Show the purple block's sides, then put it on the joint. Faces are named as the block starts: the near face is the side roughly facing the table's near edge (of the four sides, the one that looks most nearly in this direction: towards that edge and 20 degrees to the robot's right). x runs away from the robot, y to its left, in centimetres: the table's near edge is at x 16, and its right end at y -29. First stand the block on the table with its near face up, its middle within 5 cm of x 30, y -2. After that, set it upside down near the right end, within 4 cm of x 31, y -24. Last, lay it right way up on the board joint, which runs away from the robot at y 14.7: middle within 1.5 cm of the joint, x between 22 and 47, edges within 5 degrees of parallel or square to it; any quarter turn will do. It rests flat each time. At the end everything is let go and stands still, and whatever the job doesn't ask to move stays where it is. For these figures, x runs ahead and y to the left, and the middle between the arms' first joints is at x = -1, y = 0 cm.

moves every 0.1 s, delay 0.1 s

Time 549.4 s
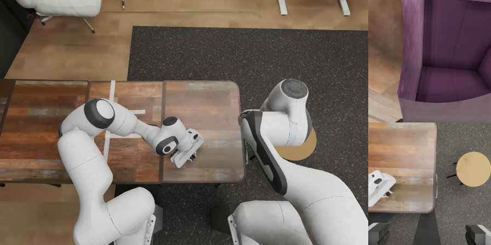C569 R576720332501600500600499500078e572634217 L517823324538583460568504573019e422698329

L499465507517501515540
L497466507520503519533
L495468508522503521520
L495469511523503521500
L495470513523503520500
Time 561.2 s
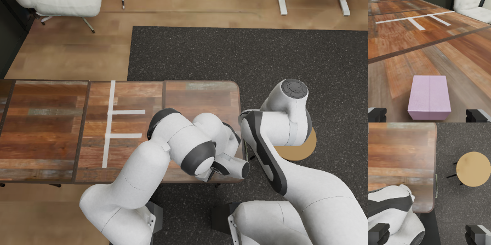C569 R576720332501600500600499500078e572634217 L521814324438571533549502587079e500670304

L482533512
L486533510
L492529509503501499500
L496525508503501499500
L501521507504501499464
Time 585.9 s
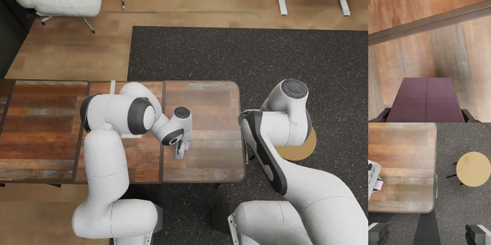C569 R576720332501600500600499500078e572634217 L502815340498597476520524595049e456666322

L471493520502500529490
L471494520504501528490
L472495521506502528490
L472496522508502528490
L473497522510502528490
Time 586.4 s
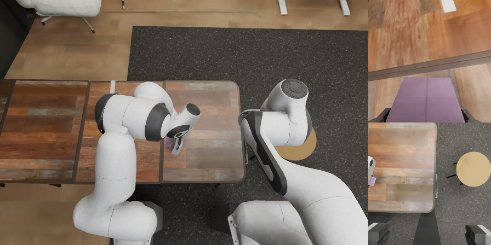C569 R576720332501600500600499500078e572634217 L490815345466591477513529595049e467664319

L475499521511502527490
L477503520512502527490
L479507519513501526490e541522496
L481510519513501525490
L488510516511501520490
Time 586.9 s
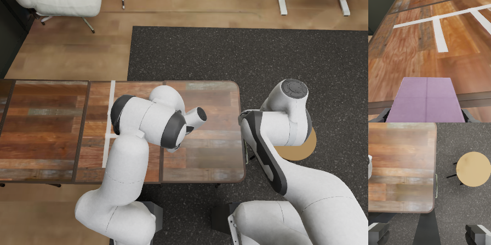C569 R576720332501600500600499500078e572634217 L479814350438578488507521598049e478667317

L491510515511501519490
L493509515511500517490
L492508515511500517490
L495506513509500513490
L497506512508500512490
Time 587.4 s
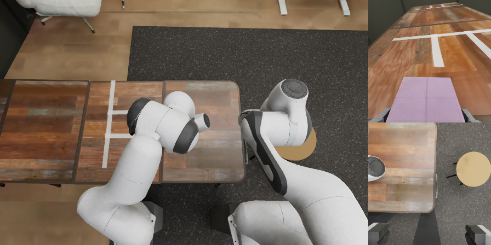C569 R576720332501600500600499500078e572634217 L475817353424565494503512599049e487673316

L497506512508500512490
L497506512509500514490
L497508512510501514490
L500507511508501511490
L502505509506502508490
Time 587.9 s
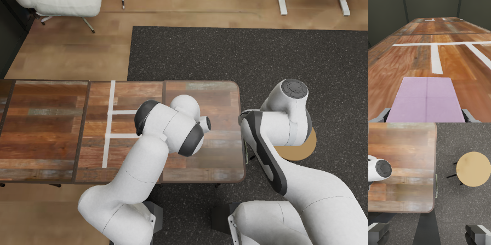C569 R576720332501600500600499500078e572634217 L472819354417556496500506600049e491679316

L503502509505502506490
L502499509505501505490
L502498509504501504490
L502498508504501503490
L502498508504502503490
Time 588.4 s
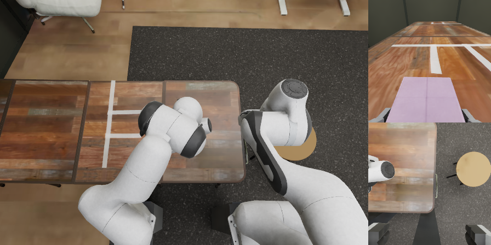C569 R576720332501600500600499500078e572634217 L472820354415553497500504600049e493682316

L502498507504502503490
L502498507504502503490
L502498507504502503490
L503498507504502503490
L503498507504502503490
L503499506503501503490
L502499505503501503490
L501499505502501503490
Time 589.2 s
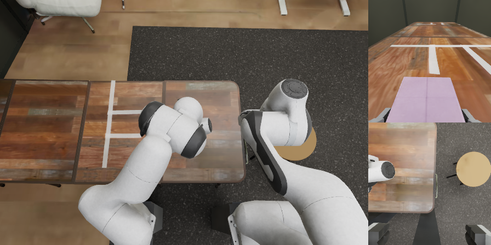C569 R576720332501600500600499500078e572634217 L472820355415553499500503600049e493682316

L501500504502501503490
L502500504502501503490
L502500504502501502490
L502500505502501502490
L502500505502501502490
L502500505502501502490
L502500504502501502490
L502500504502501502490
L502500504502501502490
L501500503502501502490
L501500503502501502490
L501500503502501502490
L505503505502501502490
L509507506
L508509506
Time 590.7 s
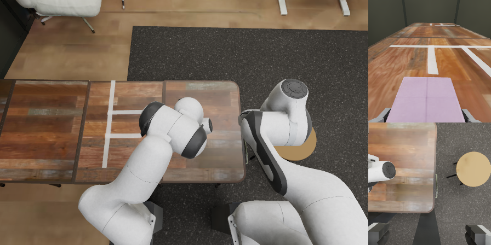C569 R576720332501600500600499500078e572634217 L473820356414552500501502600049e494682316

L506510504
L503509502
L501508501
L501506501
L501505501
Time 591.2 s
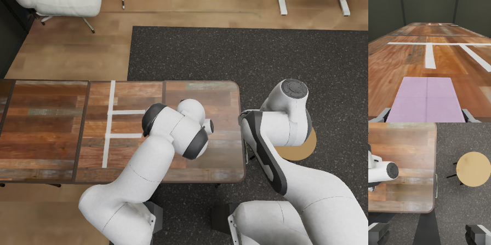C569 R576720332501600500600499500078e572634217 L474823357414551501502502600049e495686316

L501506501
L501508501
L502508501
L502508500
L502508500500499500530
L502508500500499500530
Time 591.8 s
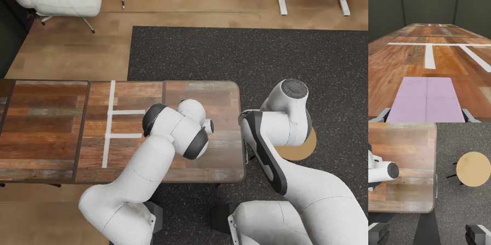C569 R576720332501600500600499500078e572634217 L474823357414550501502501600049e496686316

L502508500500499500529
L501506500500499500509
L502504500
L502502500
L502501500
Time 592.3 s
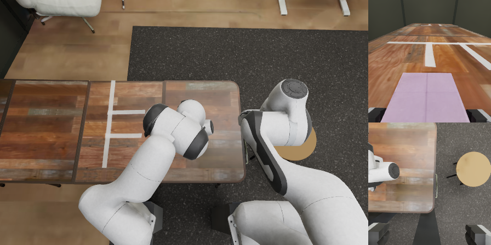C569 R576720332501600500600499500078e572634217 L474824357413550501502501600078e496688316

L516489500
L529477500
L539461499
L543446497
L535440495499498498500
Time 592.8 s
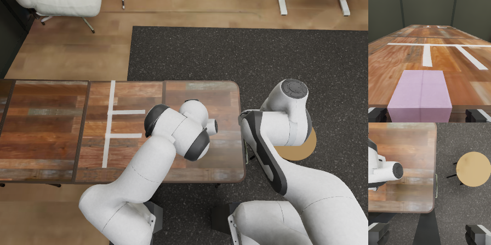C569 R576720332501600500600499500078e572634217 L481820358413549503503500600078e497686315

L525440494498497498500
L512456491497497497500
L502472489496497497500
L497485487496497498500
L496492486495497498500
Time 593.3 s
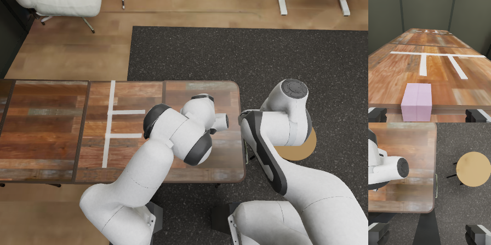C569 R576720332501600500600499500078e572634217 L489806360413549505504497600078e497676310

L497493488496497498500
L499493489496497498500
L500493490496497497500
L500492491496497497500
L500492491496497497500
L500492491496497497500
L500492491496497497500
L500492491496497497500
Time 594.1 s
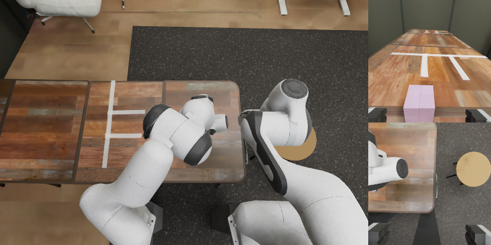C569 R576720332501600500600499500078e572634217 L489806359413549504504498600078e497676310

L499492492497497498500
L499494494498498498500
L499496496
L500499497
L500500498
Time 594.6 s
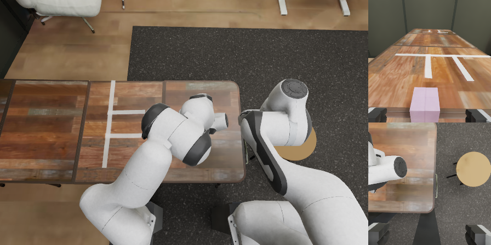C569 R576720332501600500600499500078e572634217 L489804357413550501501500600078e496674309

L500501498
hold
hold
hold
hold
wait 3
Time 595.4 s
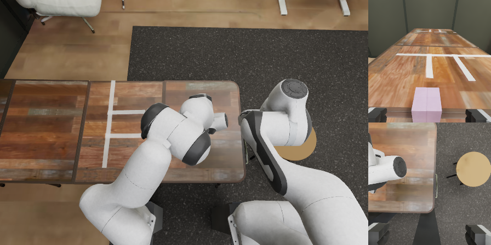C569 R576720332501600500600499500078e572634217 L488804357413550500501501600078e496673310

hold
hold
hold
hold
hold
